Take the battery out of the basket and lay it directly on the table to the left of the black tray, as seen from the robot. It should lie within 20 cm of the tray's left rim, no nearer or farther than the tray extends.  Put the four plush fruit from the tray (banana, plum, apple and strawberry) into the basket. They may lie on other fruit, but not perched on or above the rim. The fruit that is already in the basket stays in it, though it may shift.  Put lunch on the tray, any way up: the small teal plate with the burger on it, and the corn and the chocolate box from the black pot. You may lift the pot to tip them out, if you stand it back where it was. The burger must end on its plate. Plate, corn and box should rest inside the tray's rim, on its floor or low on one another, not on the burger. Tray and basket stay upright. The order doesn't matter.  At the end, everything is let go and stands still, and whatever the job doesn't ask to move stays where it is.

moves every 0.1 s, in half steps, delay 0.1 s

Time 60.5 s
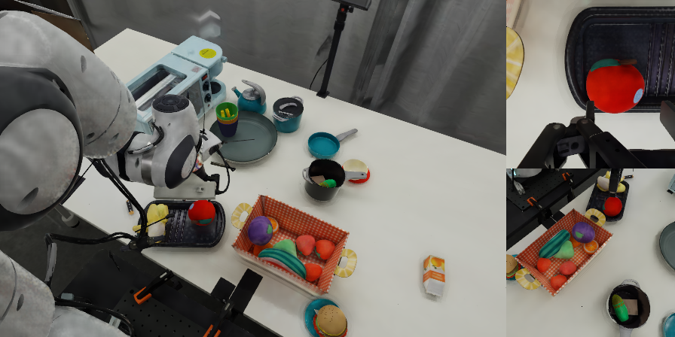C553 R456690364500600499400500501066e438541287

R503498506
R503498504
hold
hold
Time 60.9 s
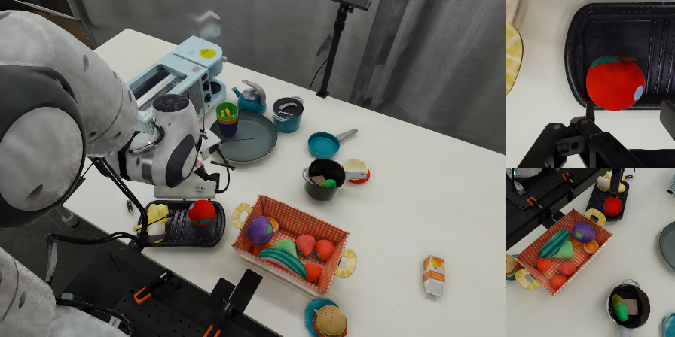C553 R456690365500600500400500501066e438541287

hold
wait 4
R501498498500500500523
R501498498500500500523
R501498498500500500520
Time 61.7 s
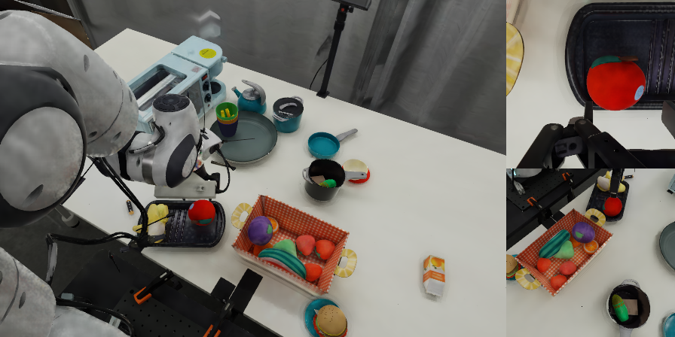C553 R457690365500600500400500501073e438541287

R501498498500500500511
hold
hold
hold
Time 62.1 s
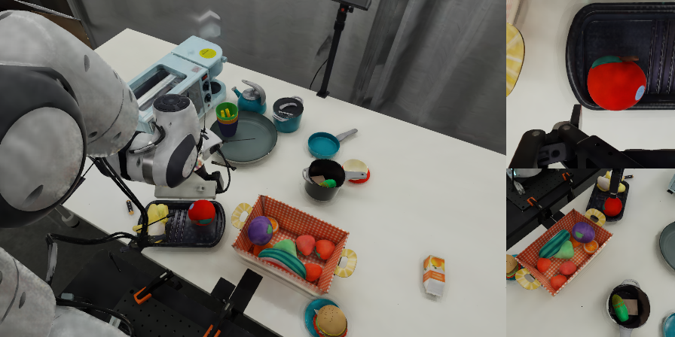C553 R457691365500600500400500501088e439542289

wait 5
R501528498
R501558498
R501578498
R500576500
R499574502
R499564506
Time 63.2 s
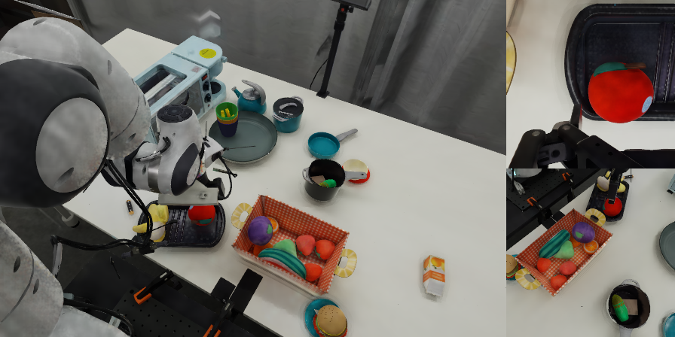C553 R457698364500600499400500500088e441543293

R501556512
R500548513
R501542514
R501538514
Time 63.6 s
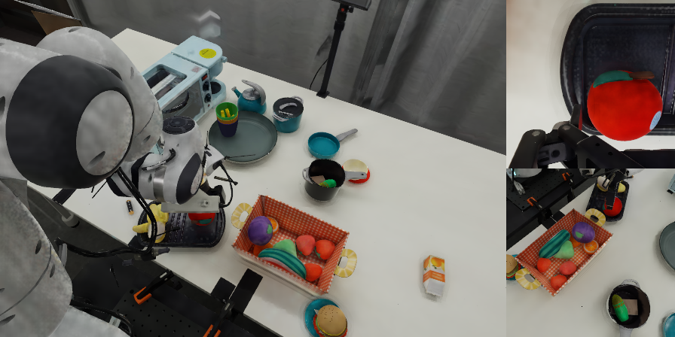C553 R457705363500600499400500500088e443547300

R502534513
R501532512
R501530512
R499528511
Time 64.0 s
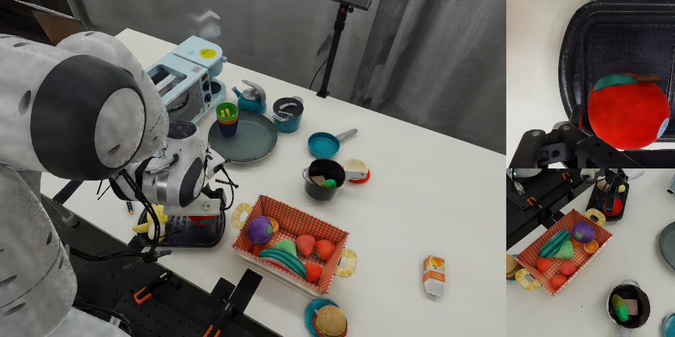C553 R457708364500600499400500500088e444549303

R499522511
R499518511
R501514512
R501510512
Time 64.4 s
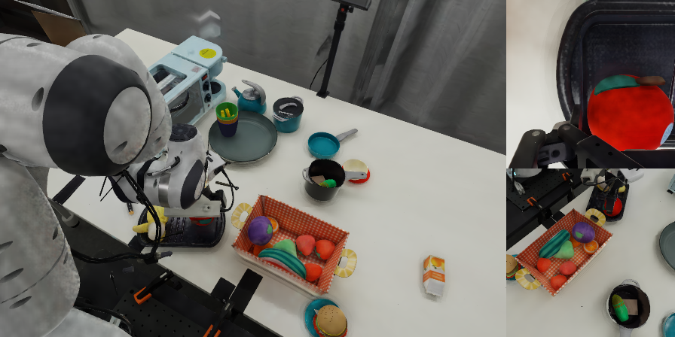C553 R457711364500600499400500500088e445550305

R501510512
R500508509
R499508506
R500508504
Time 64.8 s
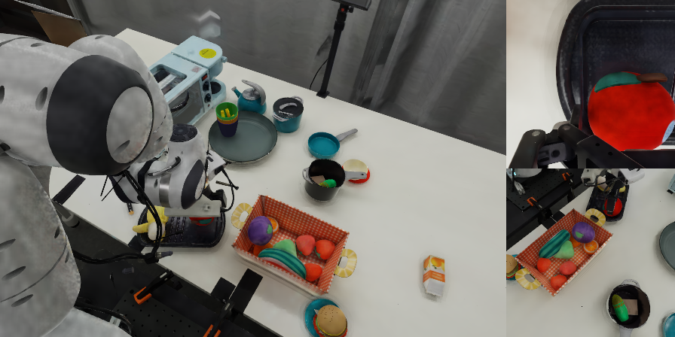C553 R457711365500600500400500501088e445550305

R501504503
hold
hold
hold
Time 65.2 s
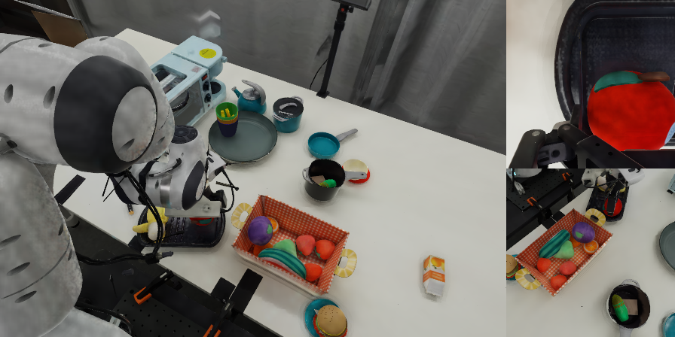C553 R457712365500600500400500501088e446551307

hold
hold
R499498497500500500460
R499498497500500500460
R499498497500500500460
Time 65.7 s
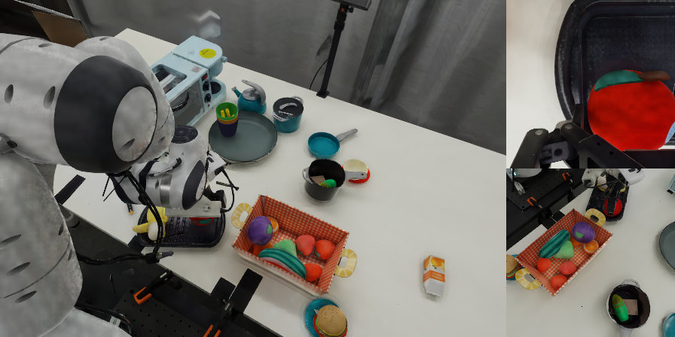C553 R457712365500600500400500501081e446551307

R499498497500500500460
R499498497500500500460
R499498497500500500460
R499498497500500500460
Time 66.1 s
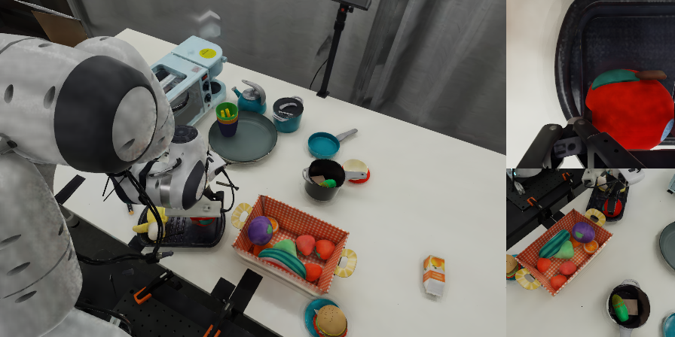C553 R457712365500600500400500501070e446551306

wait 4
R499452497
R499406497
R506364494
R511334488499504502490
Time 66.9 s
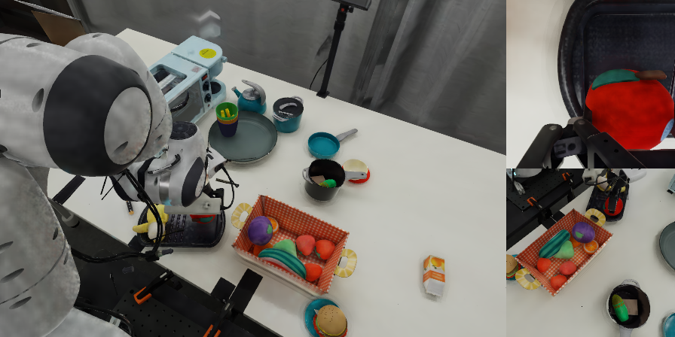C553 R458705367501600500400501502070e443548300

R537334474499508502490
R558346463501512503490
R574388456501514503490
R582426453500516504490
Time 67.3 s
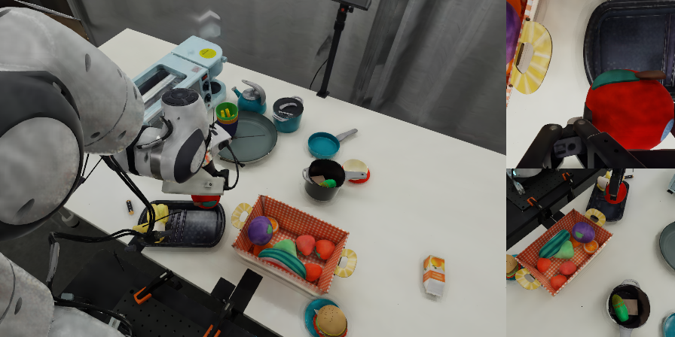C553 R466683365503600501400502508070e438540283

R583456456499516506490
R555478468498512508490
R554490475498512508490
R560494478499512506490
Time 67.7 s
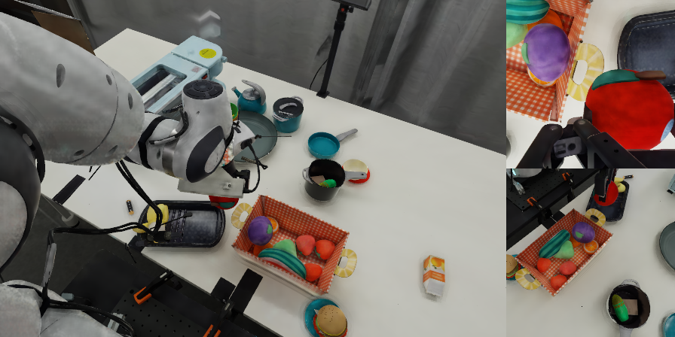C553 R478677359503600501401503516070e437538276

R573494478499516506490
R560492485499512506490
R567494486499512506490
R572496489499512506490
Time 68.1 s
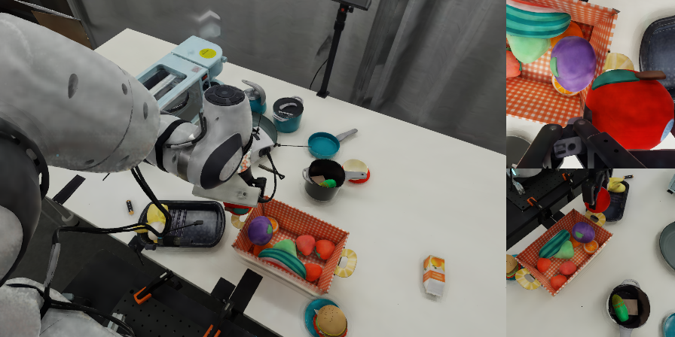C553 R488676355503600501403503524070e439538275

R583498485499514506490
R566500490499510506490
R571504490498510508490
R575506490498512508490
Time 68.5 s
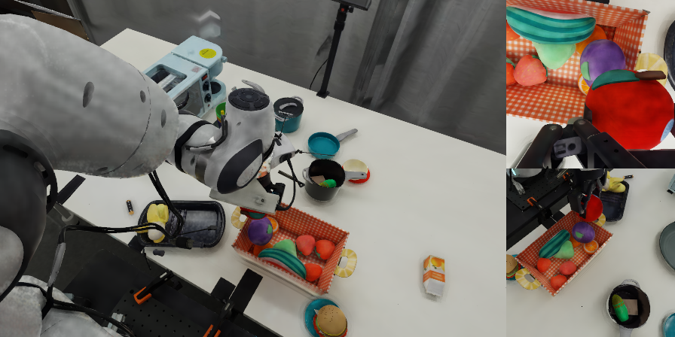C553 R499675351503600501405503532070e441539275

R587508490498514508490
R569508494498512508490
R568526496498510508490
R565542496498512508490
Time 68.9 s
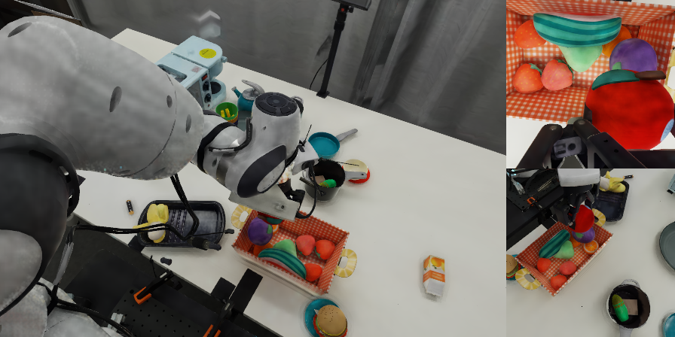C553 R510676347503600500408503539070e445540278

R571556495501512507490
R564578500501510507490
R554594506502506505490
R539602512
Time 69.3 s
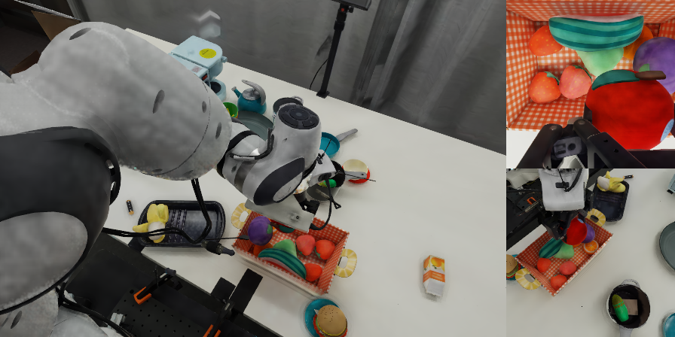C553 R518683344502600499411502545070e451542284

R528586515
R520576518
R516564517
R513556518
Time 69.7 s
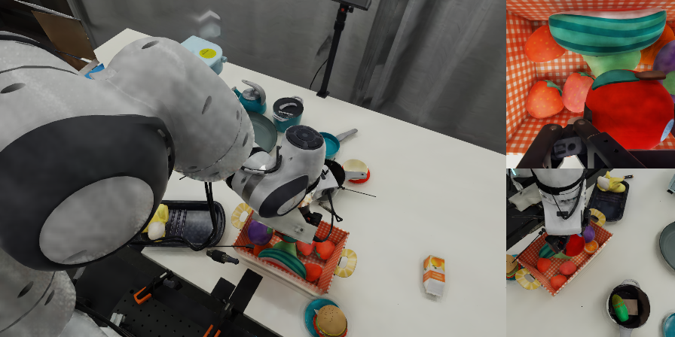C553 R520694344501600498411502545070e457546291

R510550519
R508546518
R508540518
R507538517
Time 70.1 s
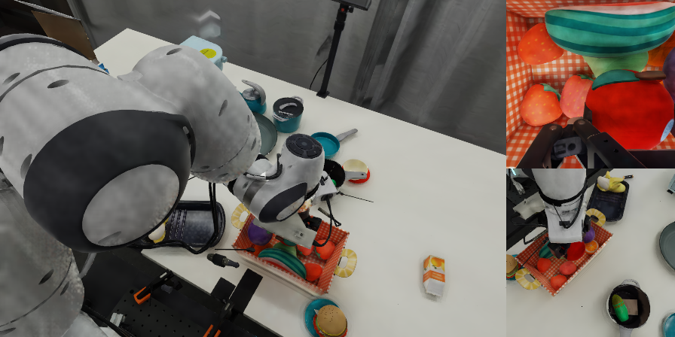C553 R521699345502600499411502545070e459549294

R504538514
R502538510
R498540508
R497544505
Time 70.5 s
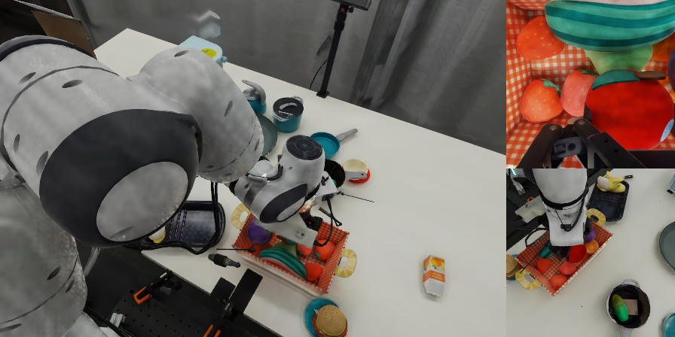C553 R522700346503600500411502545070e460550295

R495542504502500505490
R495540502501500507490
R494538499499500506490
R494532499499500506490
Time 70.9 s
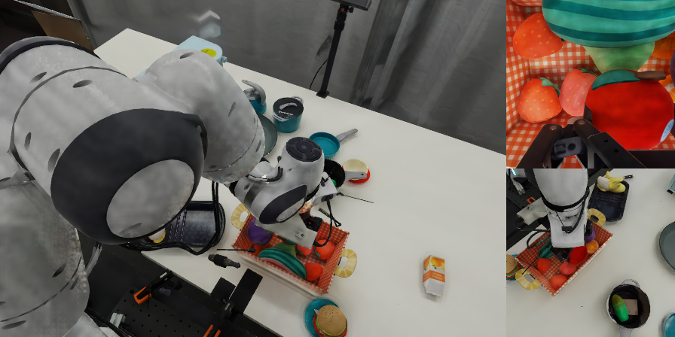C553 R522702346503600500411502545070e461551296

R495528502499500506490
R495526502501500507490
R495524502
R495520497
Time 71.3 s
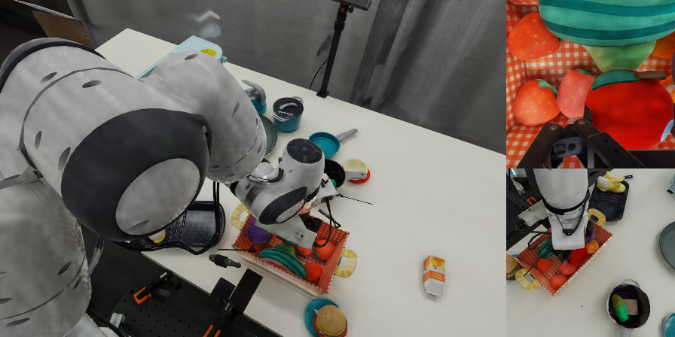C553 R522703347502600501411501545070e462551297

R496516495
R494514494
R496510495
R498504499
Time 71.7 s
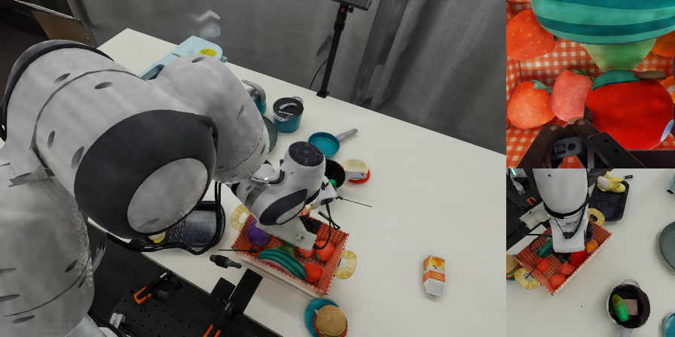C553 R521706346500600500411500545070e463552298

R504496502
R504492505
R504492505
R503492506
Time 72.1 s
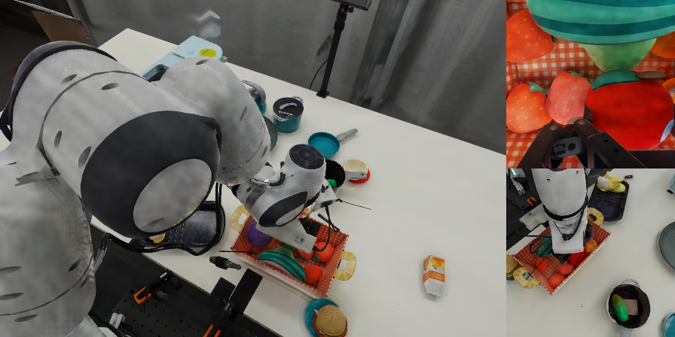C553 R521706346499600500411499545070e464553299

R502492505
R502494505
R501494503
R501494503
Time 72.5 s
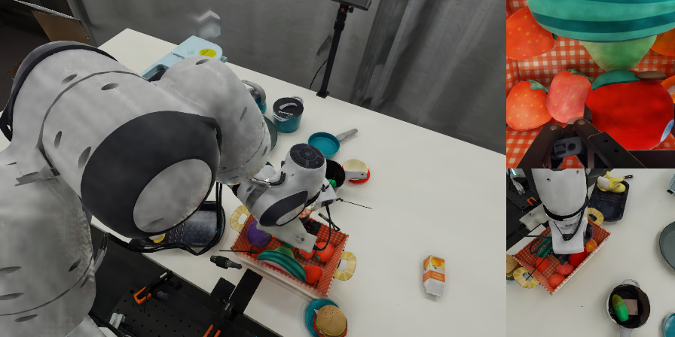C553 R521706346500600500411499545070e464553299

R499494502
R499496502
R498496499
R498496499
R498496499
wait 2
R496500498
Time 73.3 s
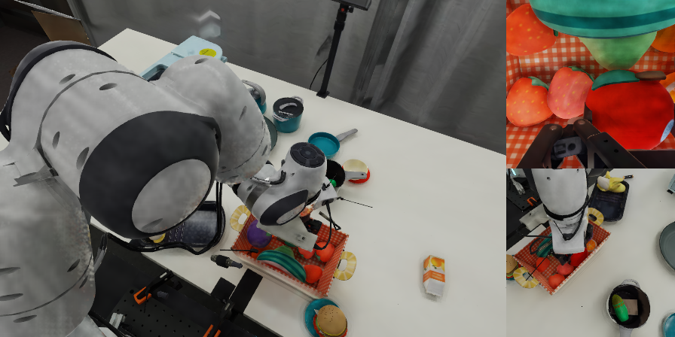C553 R521705347500600501411500545070e464553298

R496500498
R496500498
R496500498498500499515
R496500498498500499515
R498502499498500499515
R498500499498500499508
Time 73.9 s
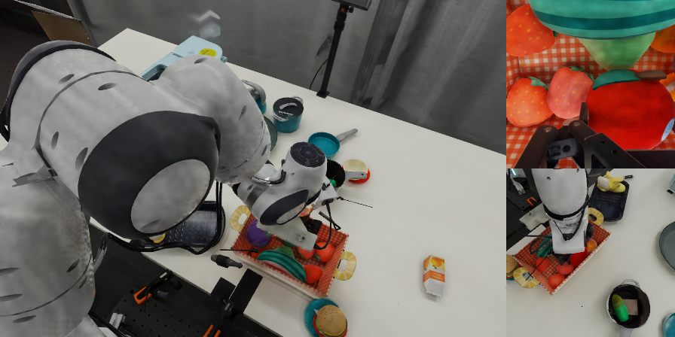C553 R521705346500600500411499545084e464553298

R499500497
hold
hold
R500500496
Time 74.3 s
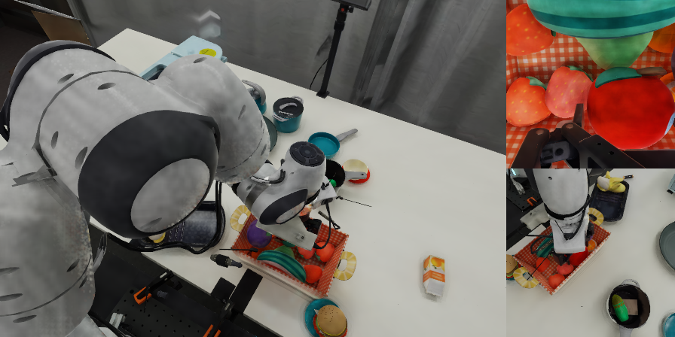C553 R521705347500600500411499545084e464553298

R503500495
R502500496
hold
R501456498
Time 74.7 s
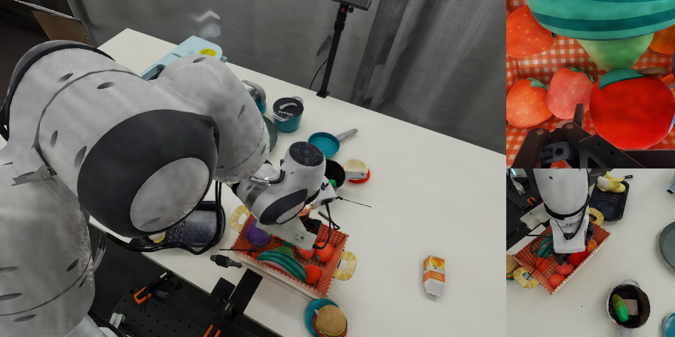C553 R521706346500600500411500545084e463552298

R500414500
R493374501
R486350501503498499500
R455376503503494499500
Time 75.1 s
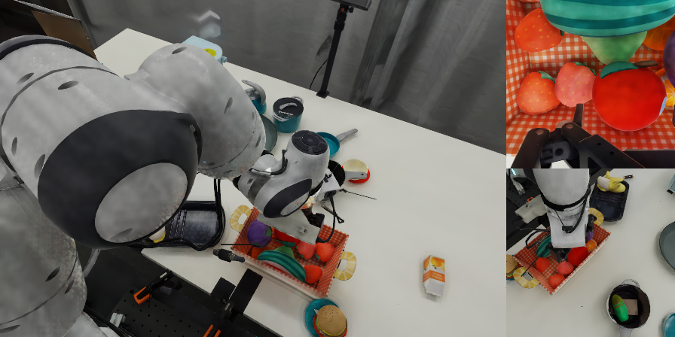C553 R522693347500600499411500545084e458547292

R427412504503492499500
R413450506502490501500
R403484507502490501500
R401502511500488500500
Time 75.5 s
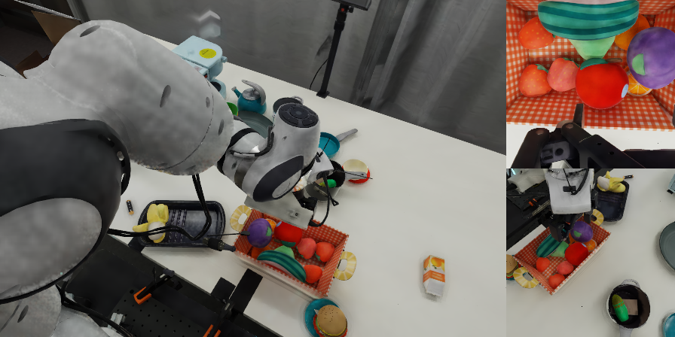C553 R511681348500600500409500541084e448541283

R405510513500488500500
R406512518503488499500
R408512519504488497500
R412510521505488496500
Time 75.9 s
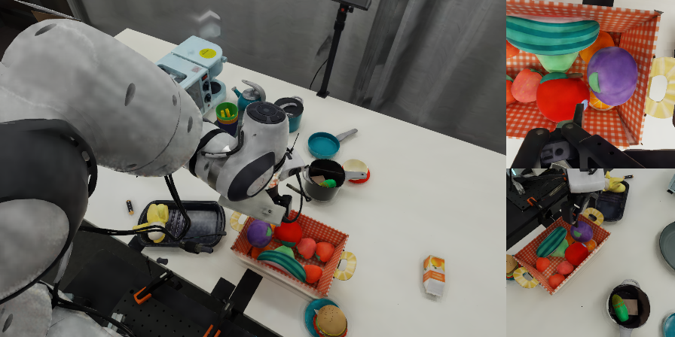C553 R498683348498600498407499536084e444540280

R410510520505488496500
R409510522506486497500
R412508521506488497500
R411510523506488497500
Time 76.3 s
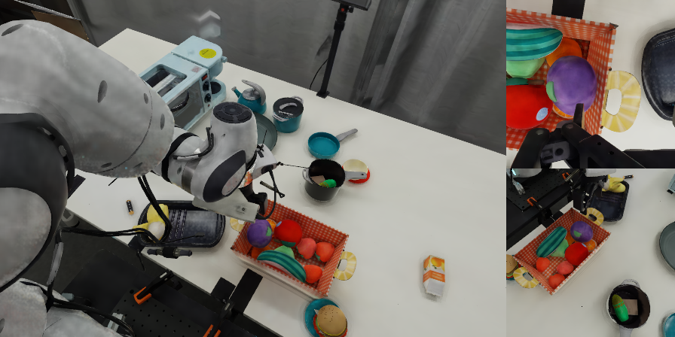C553 R484684350499600498405500530084e441539278

R411510523505488498500
R413510524505488498500
R410510524505488498500
R409510526505488498500
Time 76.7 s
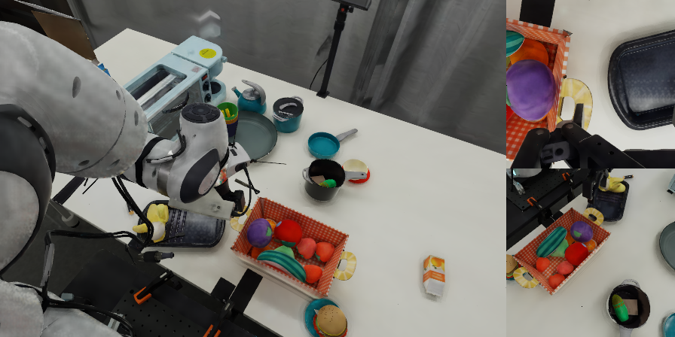C553 R468686352499600497403500523084e437538277

R409510526505488498500
R407510525505488498500
R406510527507488499500
R409510526507488499500
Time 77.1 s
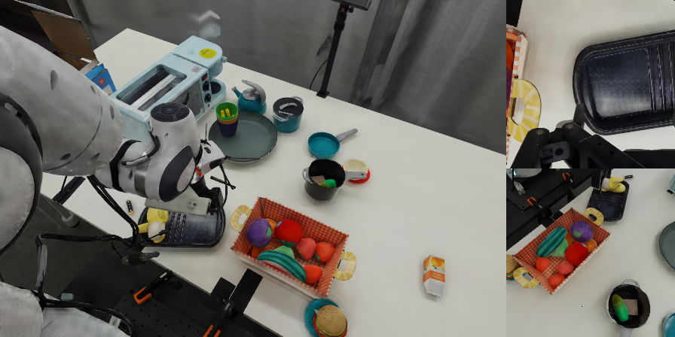C553 R454688354500600497401500517084e435538278

R406512527507490499500
R406512527504490500500
R411514527504490500500
R433512523504492500500
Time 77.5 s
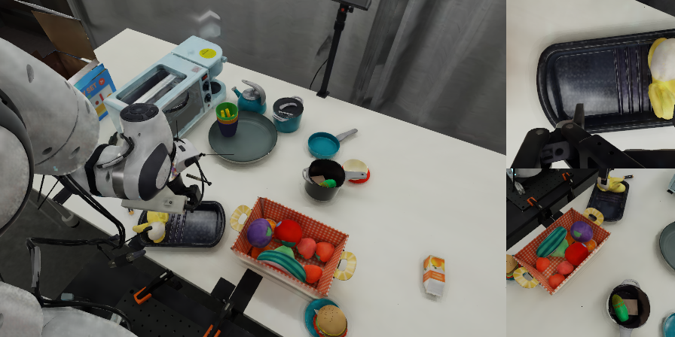C553 R441689356501600498401501511084e432538278

R442514523504492500500
R452516522504494502500
R454518523504494502500
R455518524504494502500
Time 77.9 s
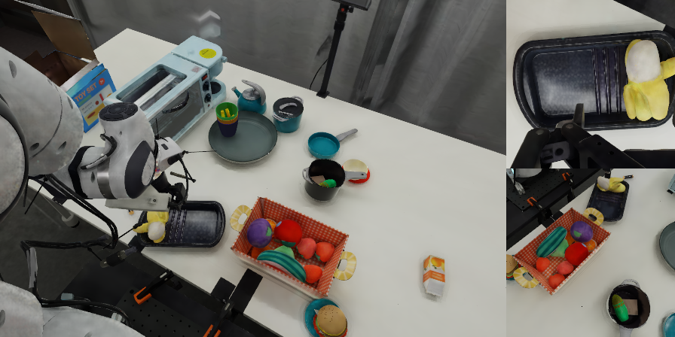C553 R433689356501600498400501508084e431538278

R460516524504496502500
R464514524504496502500
R468514526
R470512527504496505500
